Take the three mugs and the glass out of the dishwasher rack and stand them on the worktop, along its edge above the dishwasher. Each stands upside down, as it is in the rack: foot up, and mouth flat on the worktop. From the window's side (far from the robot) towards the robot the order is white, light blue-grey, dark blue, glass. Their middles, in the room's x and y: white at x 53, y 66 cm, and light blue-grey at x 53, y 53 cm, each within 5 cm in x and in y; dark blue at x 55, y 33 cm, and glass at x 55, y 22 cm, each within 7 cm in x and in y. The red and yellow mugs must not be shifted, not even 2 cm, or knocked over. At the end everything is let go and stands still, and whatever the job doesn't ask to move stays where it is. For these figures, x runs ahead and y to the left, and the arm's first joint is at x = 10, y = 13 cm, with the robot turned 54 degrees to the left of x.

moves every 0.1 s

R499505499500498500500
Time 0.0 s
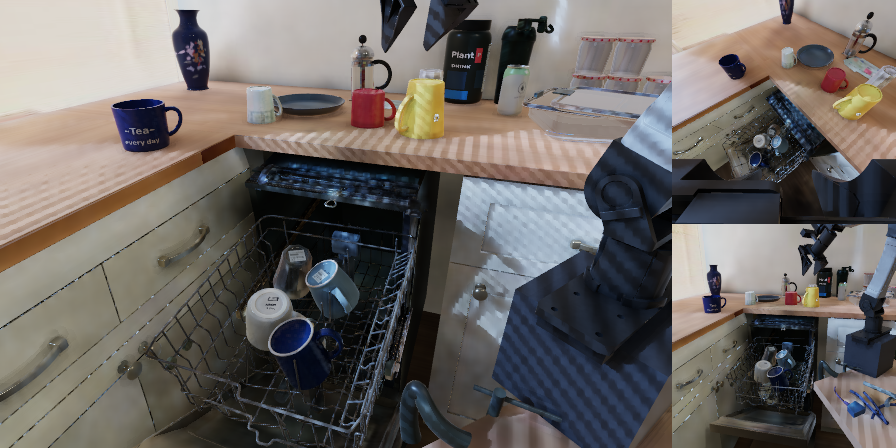C528 R524511402459570558583502555074

R497510497500497499500
R494525493499492497495
R491540488498487495495
R487562481496480493492
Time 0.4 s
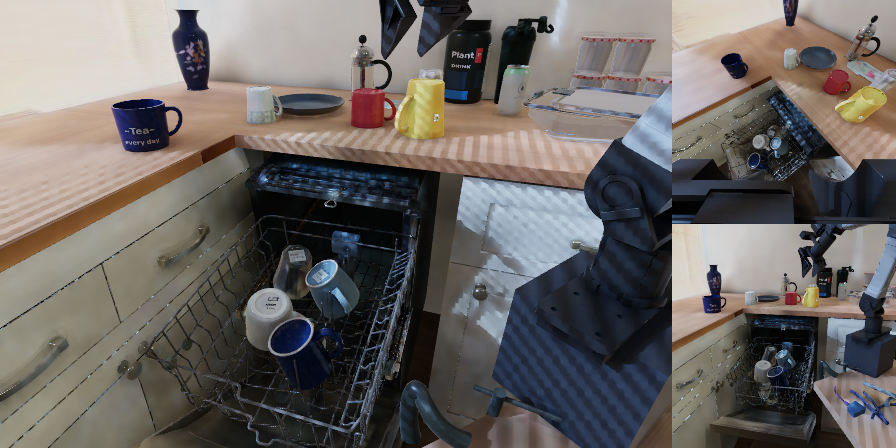C528 R523516401457570557581501559067

R483574477496474492500
R480578476497471492491
R477577477498469493500
R475578479498469493490
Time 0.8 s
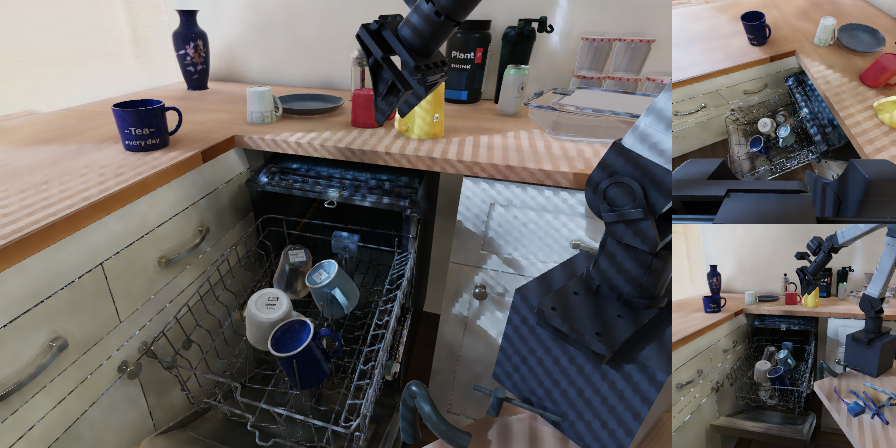C528 R519537395451576543564497577055

R475580479498469493500
R477580478498469493490
R478578477498469494500
R479577476499469494491
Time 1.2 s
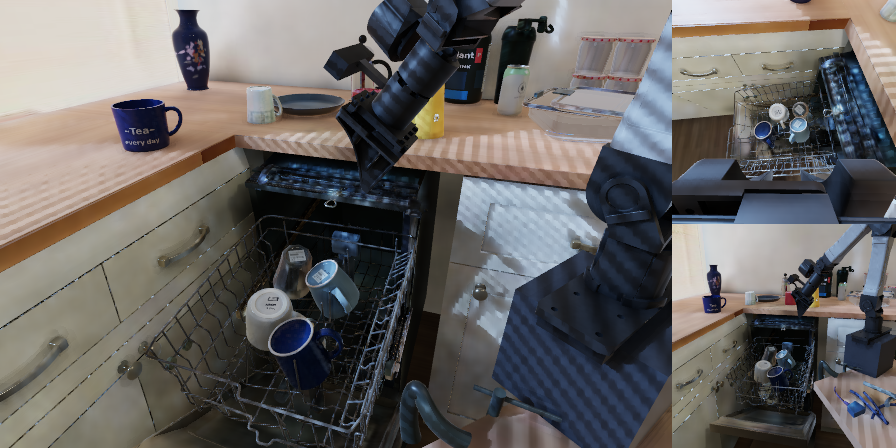C528 R512561389448581526540496592043

R479576475499469495500
R480577474499469495490
R482577474499469495500
R486576477499473496493
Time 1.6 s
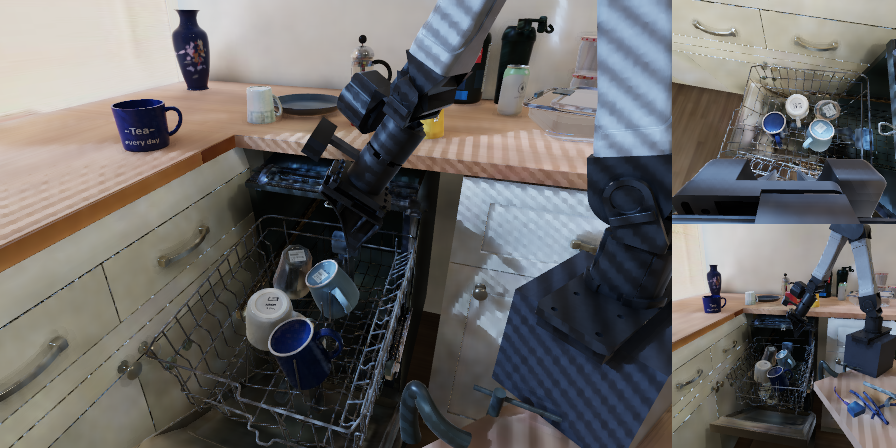C528 R507584383449586509513497599033

R487574480500476497500
R488566489501483500500
R485559497502487502500
R486547502502492504500
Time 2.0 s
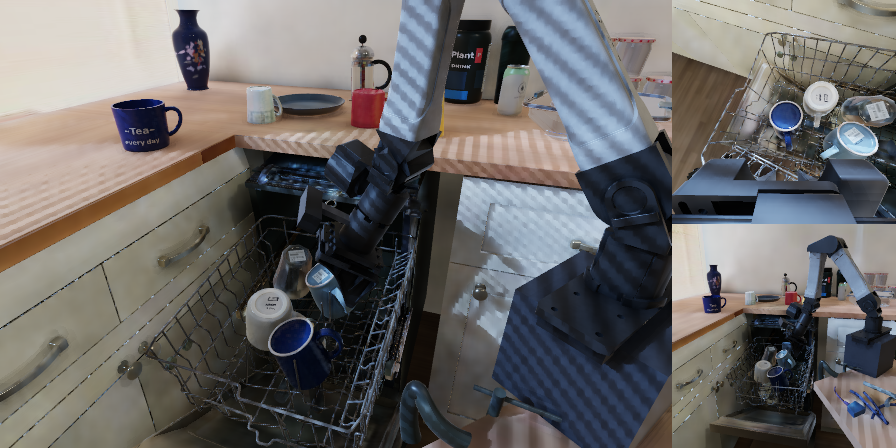C528 R505606380453588500498499600032

R488540502502494504500
R492528498501495503500
R496522495500496502500
R499515493499496501500
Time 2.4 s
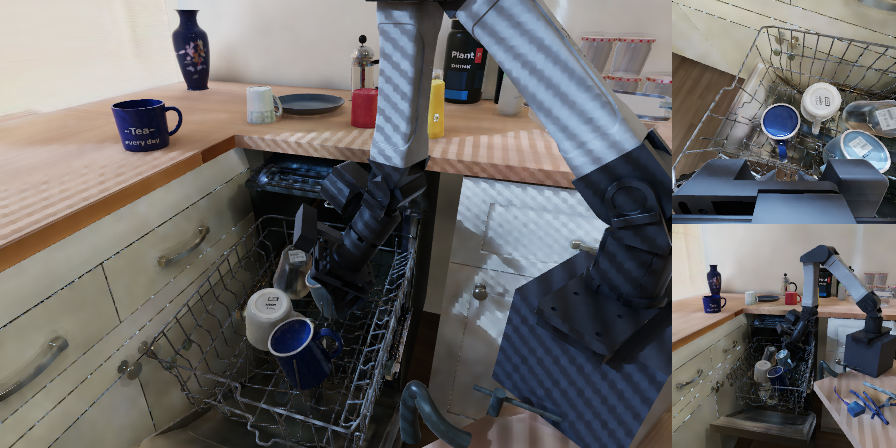C528 R502613382450586502497496600032

R501512491499496500500
R504511489498496499500
R505511488497497499500
R506511487497497498500
